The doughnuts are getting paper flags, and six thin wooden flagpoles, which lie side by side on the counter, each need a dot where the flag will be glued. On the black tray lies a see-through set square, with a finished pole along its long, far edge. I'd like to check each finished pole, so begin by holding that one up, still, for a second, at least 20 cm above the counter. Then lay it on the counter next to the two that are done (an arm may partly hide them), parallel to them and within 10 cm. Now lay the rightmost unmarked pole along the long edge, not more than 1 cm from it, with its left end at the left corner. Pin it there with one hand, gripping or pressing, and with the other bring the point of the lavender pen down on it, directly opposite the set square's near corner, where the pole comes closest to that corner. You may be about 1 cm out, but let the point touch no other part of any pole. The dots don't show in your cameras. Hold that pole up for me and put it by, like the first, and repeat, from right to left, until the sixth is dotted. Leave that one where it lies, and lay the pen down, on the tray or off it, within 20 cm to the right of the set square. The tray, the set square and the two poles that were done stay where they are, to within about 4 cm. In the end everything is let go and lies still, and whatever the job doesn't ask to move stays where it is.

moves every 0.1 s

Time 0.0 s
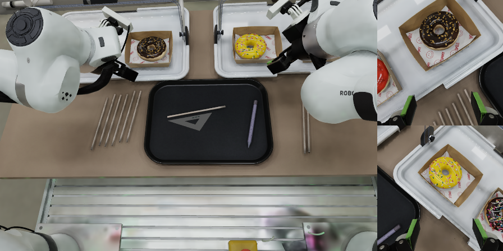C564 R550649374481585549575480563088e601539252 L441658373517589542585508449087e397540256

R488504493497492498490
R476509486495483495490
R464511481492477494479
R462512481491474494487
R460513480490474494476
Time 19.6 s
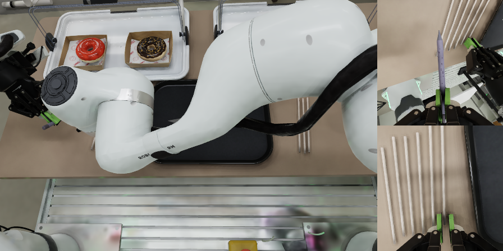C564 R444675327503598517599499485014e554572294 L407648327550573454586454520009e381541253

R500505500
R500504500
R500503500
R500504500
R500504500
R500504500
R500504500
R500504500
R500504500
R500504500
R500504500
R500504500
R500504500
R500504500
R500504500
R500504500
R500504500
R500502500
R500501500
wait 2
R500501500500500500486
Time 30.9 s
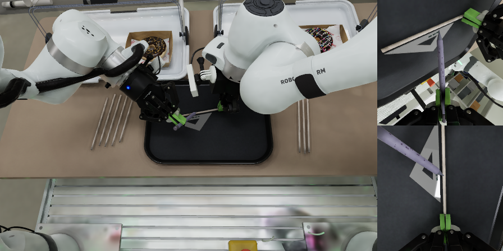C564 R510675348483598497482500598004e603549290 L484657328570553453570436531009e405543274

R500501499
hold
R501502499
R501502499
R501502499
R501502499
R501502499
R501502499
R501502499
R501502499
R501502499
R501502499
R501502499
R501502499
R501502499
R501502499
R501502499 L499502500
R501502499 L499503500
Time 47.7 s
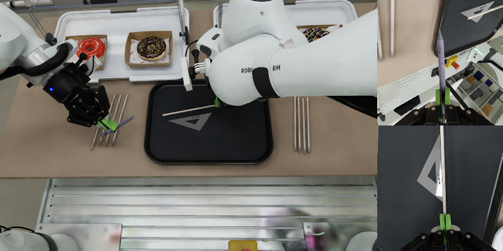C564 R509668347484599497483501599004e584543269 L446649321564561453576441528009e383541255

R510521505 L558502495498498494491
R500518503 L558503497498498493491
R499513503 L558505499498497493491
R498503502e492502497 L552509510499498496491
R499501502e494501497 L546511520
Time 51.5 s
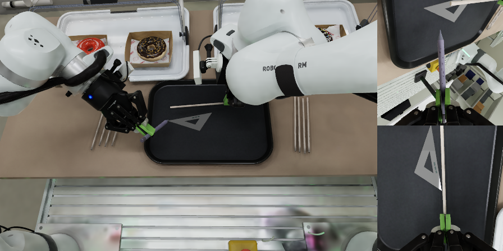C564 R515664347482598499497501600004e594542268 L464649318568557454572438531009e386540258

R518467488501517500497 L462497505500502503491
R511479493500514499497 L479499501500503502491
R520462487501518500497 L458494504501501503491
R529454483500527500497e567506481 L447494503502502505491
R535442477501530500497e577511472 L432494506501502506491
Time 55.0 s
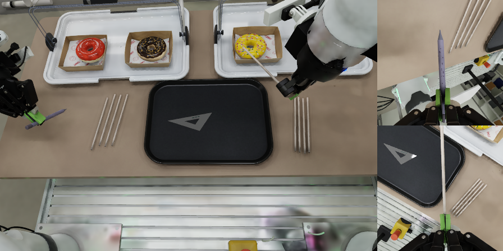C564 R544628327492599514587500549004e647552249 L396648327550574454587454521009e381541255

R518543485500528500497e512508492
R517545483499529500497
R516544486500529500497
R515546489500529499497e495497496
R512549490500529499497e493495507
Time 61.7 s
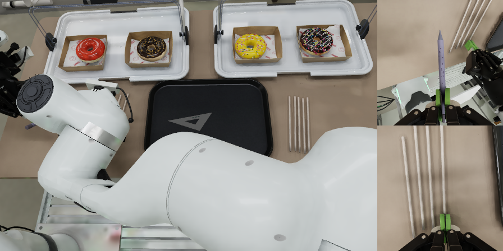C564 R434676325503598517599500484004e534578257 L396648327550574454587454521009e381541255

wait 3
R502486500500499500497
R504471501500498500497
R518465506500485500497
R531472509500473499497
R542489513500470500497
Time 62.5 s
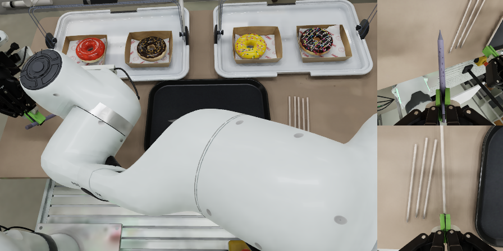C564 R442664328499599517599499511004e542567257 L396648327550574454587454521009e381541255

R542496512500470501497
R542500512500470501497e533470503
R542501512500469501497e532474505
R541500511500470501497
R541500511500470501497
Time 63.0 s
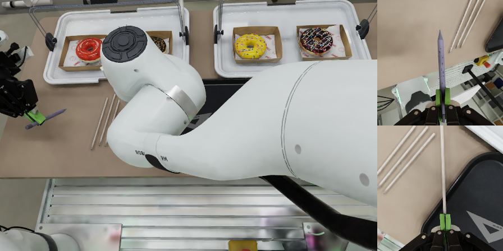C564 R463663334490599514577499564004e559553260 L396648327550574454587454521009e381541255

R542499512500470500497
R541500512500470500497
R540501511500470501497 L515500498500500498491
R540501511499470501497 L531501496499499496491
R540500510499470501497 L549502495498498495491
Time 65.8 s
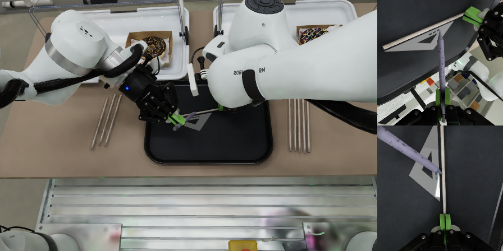C564 R511675348483598497483500598004e578545269 L484657327571553453569436532009e404543273

L500507502
L500505501
L500502500
hold
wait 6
L495490494
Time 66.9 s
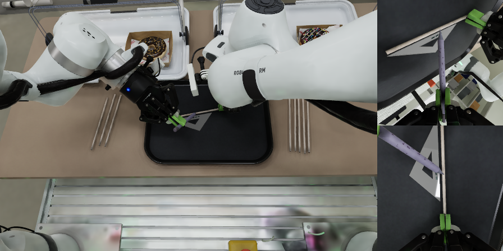C564 R511675348483598497483500598004e579545269 L484658327571553453569436532009e403543273

L491480488
R505485499500503500497 L475473476
R509470497500506500497 L461476468501500502491
R517456492500515500497 L446488479501501504491
R516469493500514500497 L467494495501501503491
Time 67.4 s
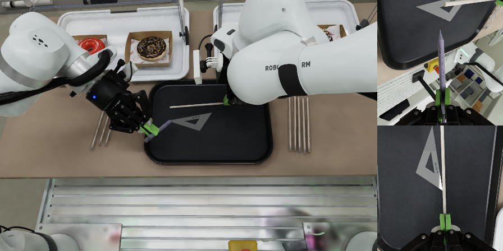C564 R515663346482598499496501600004e595542268 L467649318569556454571437531009e386540258

R518469490501517499497 L465498505500501503491
R511480495500514499497 L481500501500502502491
R519464489501518499497 L461496503501501503491
R529456484500528500497 L450496503502502504491
R535443479502531500497e575512472 L437496506502502505491
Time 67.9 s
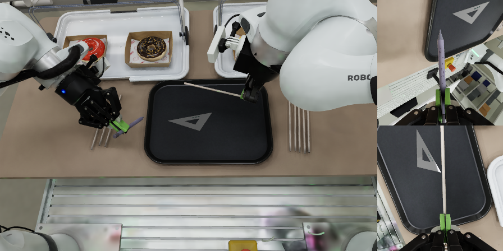C564 R525645340483598506536501593004e620542262 L446649321564561454576441528009e383541255

R536444478501531500497e567517471 L438495505501502505491
R531453482500529499497 L442497505501502506491
R526457483500526499497 L442497505502503505491
R520467488501520499497 L439497505502502505491
R515475491500514500497e524513499 L439497506501502505491
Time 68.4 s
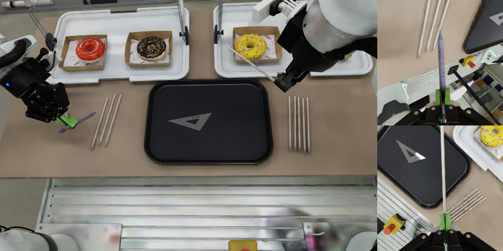C564 R540622330488598513574500567004e642549248 L414648325556569455582449524009e380541252

R505490496500507500497e518510515 L443498506501503505491
R500497500 L445498506501503505491
R499501502 L459498504501502504491
R500499502 L469497502
Re505503510 L486499501
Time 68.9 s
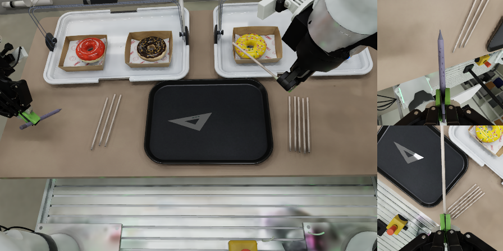C564 R541621330489598514576500564004e647551251 L392648327550573454586454521009e381541256

Re505503510 L495499500
L502499499
hold
hold
hold
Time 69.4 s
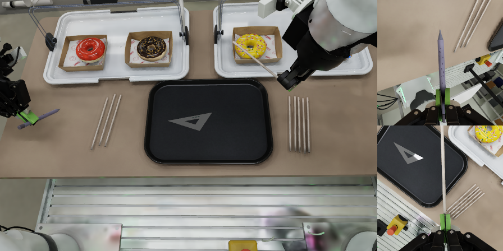C564 R541621330489598514577500564004e648552253 L391648328550573454586454520009e381541257

hold
hold
hold
hold
hold
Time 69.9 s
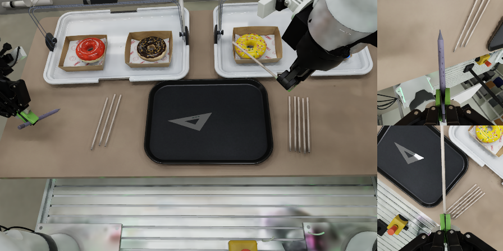C564 R541621330488598514577500564004e648552253 L391648327550573454586453520009e381541256

hold
hold
hold
hold
hold
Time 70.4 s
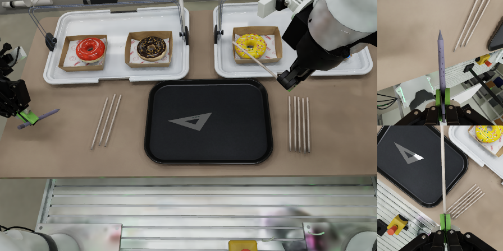C564 R541620330488598514577500564004e648552253 L391648327550573454586454520009e381541256

hold
hold
R504513496499508500497
R509526491499517500497
R513540487500524500497
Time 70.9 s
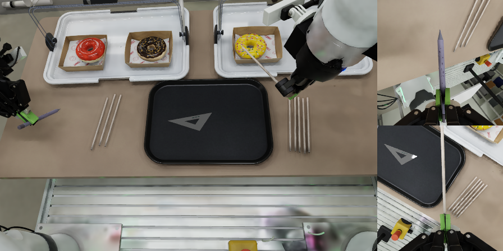C564 R543628327491599514587501549004e648552251 L391648327550573454586454520009e381541256

R514543485500528500497e507505492
R514545485499529499497e506504499
R512545485499528500497
R510546489500528500497
R510548492500529500497e484490502
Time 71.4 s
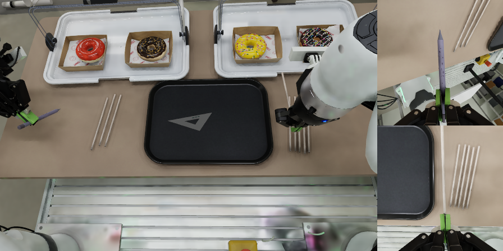C564 R551652320500599514600500496004e647552248 L391648327550573454586454520009e381541256

R505546495500518499497e485490515
R501544497500505500497
R500535500
R501528501
R500517501
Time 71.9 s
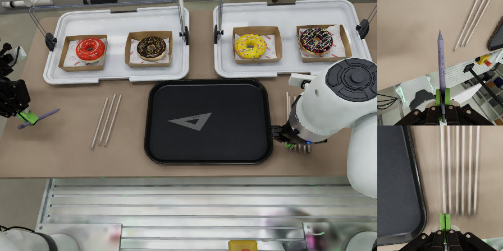C564 R551670318502599514599500486004e638547254 L391648327550573454586454520009e381541256

R500514501e491497510
R500510501e495498509
R500508501
R500505501500501500514
R501502501500501500511
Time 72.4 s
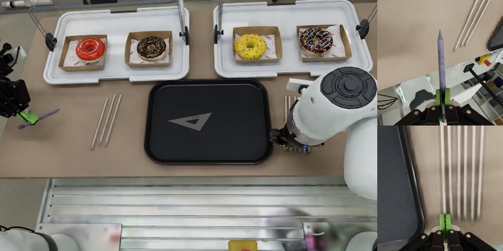C564 R551674318502599514599500485009e636546257 L391648327550573454586454520009e381541256

R501500501500500500510
hold
hold
hold
hold
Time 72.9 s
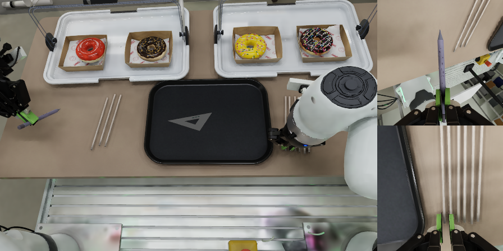C564 R552674318502599514599500485014e636546256 L391648327550573454586454520009e381541256

hold
hold
R498485500
R497470500
R477463500
R458468499
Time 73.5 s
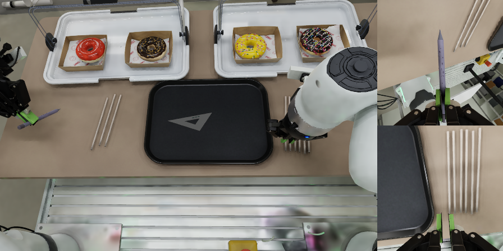C564 R546662319501599514599502486014e639548256 L391648327550573454586454520009e381541256

R437486500e450482534
R434498502501501498500e435481532
R434505503
R434504503
R433503504
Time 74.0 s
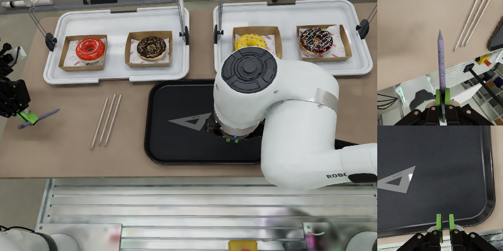C564 R511661320502599515599500485014e607541266 L391648327550573454586454520009e381541256

R433503504
R433502503
R434502503
R434502503501500500500
R434502502
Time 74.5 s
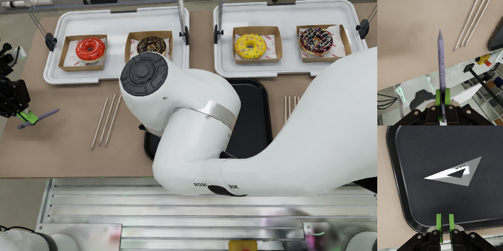C564 R476663321502599517599501485014e571547260 L391648327550573454586454520009e381541256

R434502501e436532477
R434502503e437538479
R431501503501500499500
R434503503
R443500505
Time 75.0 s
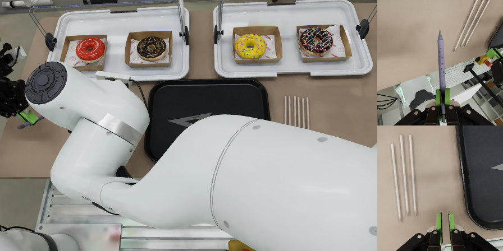C564 R442664322502598518599500485014e543566254 L391648327550573454586454520009e381541256

R452500502
R467500500
R476500500
R489499500
R496499500e496507498
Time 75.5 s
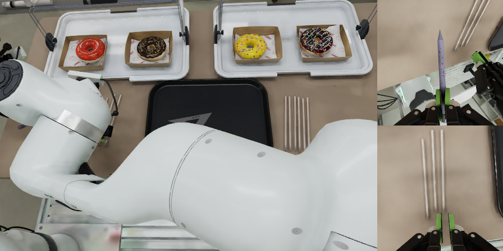C564 R429664323503599517599500485014e534579259 L391648327550573454586454520009e381541256

Re498503495
hold
hold
hold
hold
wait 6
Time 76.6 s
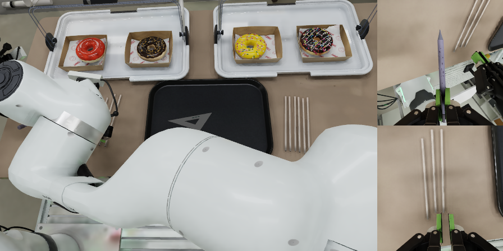C564 R429665323503598517599500485014e533580258 L391648327550573454586454520009e381541256

hold
R500511502
R500522503
R500526504
R500520502
R500510500
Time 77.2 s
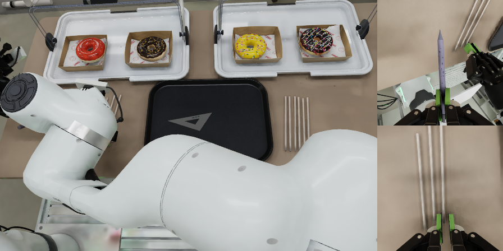C564 R429674324503598517599500485014e531583258 L391648327550573454586454520009e381541256

R500507499
R500505500
R500504500
R500502500
R500502499
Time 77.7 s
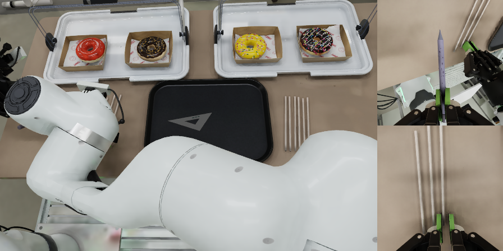C564 R429676324503598517599500485014e531583258 L391648327550573454586454520009e381541256

R500501500500500500486
R500501500500500500486
R500500500500500500488
hold
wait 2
R502485501
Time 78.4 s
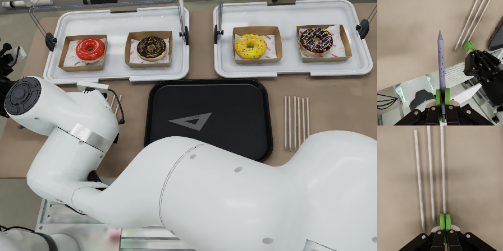C564 R429675324503598517599500485004e532582258 L391648327550573454586454520009e381541256

R504471501500499500497
R520466505500486500497
R534474509500473499497
R545490512500470500497
R544497512500470500497
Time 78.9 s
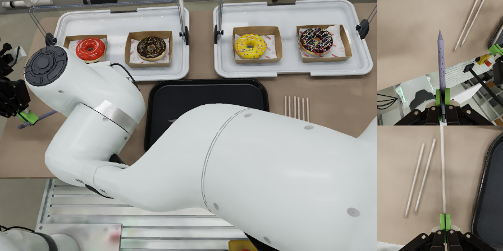C564 R443663328497598517597499523004e544566257 L391648327550573454586454520009e381541256

R544501512500470501497
R544502512499470501497e533472504
R545500513499470500497e532475506
R543500511499470500497
R542501511500470501497 L513500499
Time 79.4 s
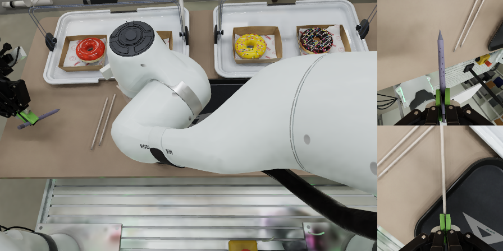C564 R465663335488599512569499573004e560552261 L392648327550573454586454520009e381541256

R544501513500470501497 L527500497499499498491
R545501512499470500497 L545502496499498496491
R543500511499470500497 L551503495499498495491
R542500511499470501497 L557502495499498495491
R543501511499470501497 L558501495498498494491
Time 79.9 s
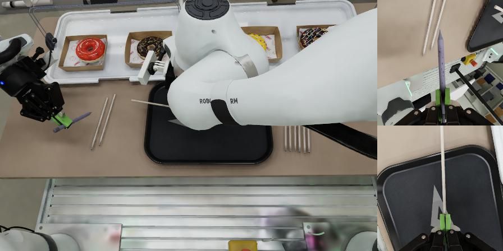C564 R488663342483599504517499599004e576545267 L417648324557567453582447524009e380541253

R543502511499470500497 L557502495498498494491
R543502511499470500497 L556503495498498495491
R540510511499482500497 L557502496499497495491
R538519510499493501497 L557502495499497494491
R523524505 L557502495498498494491
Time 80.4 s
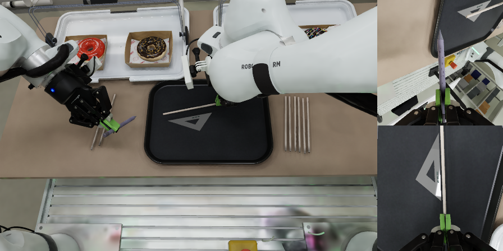C564 R510668348484599497482500598004e583543269 L447648320566559453574440529009e383541256

R508522501 L557503495498498495491
R499516500 L558504500499498496491
R499513500 L557505501499498495491
R500506500e491502497 L549508512499499497491
R500503499e493501496 L542512522
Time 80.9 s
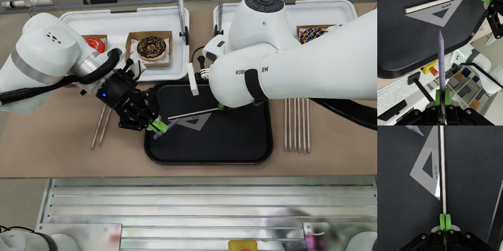C564 R511675348483599497482500598004e579545270 L476651321571553453570436532009e392541265

R499502499 L530511522
R501502500 L520510515
R502501501 L508509509
L506508507
L503505504
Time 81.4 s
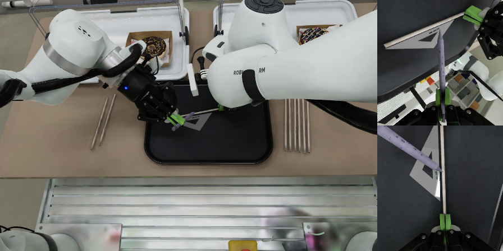C564 R511675348483599497482500598004e578545269 L483656327571553453570436532009e403543273

L502501502
hold
hold
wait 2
L500504500
L501507499
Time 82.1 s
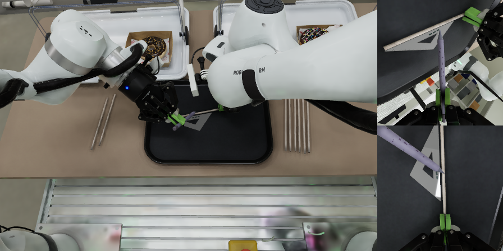C564 R511675348483598497482500598004e578545269 L484656327571553453570436532009e404543273

L501508499
L501506500
L500503501
L500502501
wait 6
L495490494
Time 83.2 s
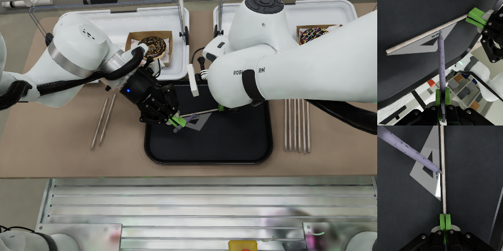C564 R511675348483599497482500598004e579545269 L484658327571553453569436532009e403543273

L490479488
R504485499500504500497 L472472475
R509470498500507500497 L457476467500500502491
R518457491500514500497 L443488479501501504491
R518470491500514500497 L466494494501501502491
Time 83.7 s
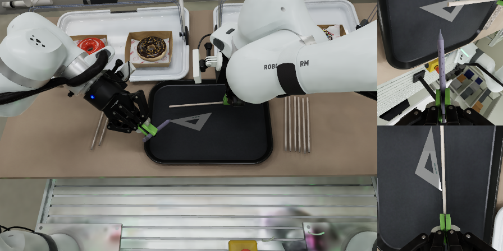C564 R515663347482598499497501600004e594542269 L465649318569556454571437531009e385540258

R519470488501517499497 L463498504500502503491
R512481493501514499497 L479501500500502503491
R520465488501518499497 L460496503501501503491
R531456483500528500497 L449496501501502504491
R536443478502530499497e574512472 L435496504501502505491
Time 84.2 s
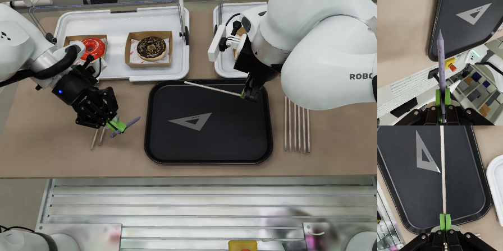C564 R525644340483598506536501593004e621542262 L444649321564562454576442529009e382541255

R536445477501530499497e566516470 L436494504501503504491
R531455481501529499497 L440496504502503505491
R527457484501526499497 L440498504501503505491
R522468487501519499497e527514485 L438497504501502505491
R516476490500514499497e524513498 L438497504501503505491
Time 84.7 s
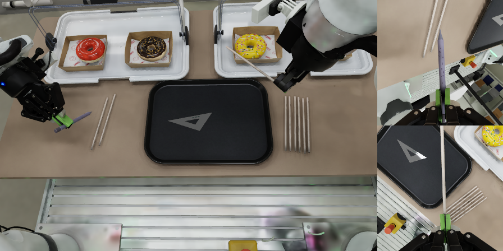C564 R540622330488598512574501567004e643549249 L411649325556569455583449524009e380541253

R506490497500507500497 L441497504501503505491
R501497500 L443498504501502504491
R501501502 L456498503501502503491
Re508505512 L468497501500502502491
R501499502e508505512 L487498500
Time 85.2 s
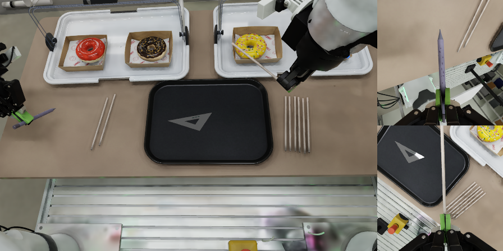C564 R540621330488598513576501565004e647551251 L387648328550574455586454521009e381541257

L496499499
R501499502 L502499498
L502498498
L502498498
L501498498
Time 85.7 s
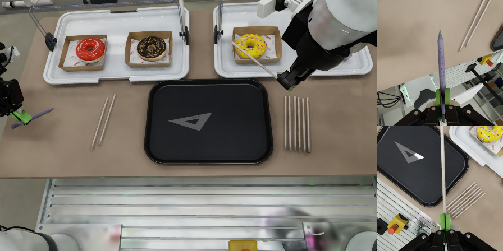C564 R541621330488598513576501565004e648552253 L387648328550574454586454520009e382541258

hold
hold
hold
hold
hold
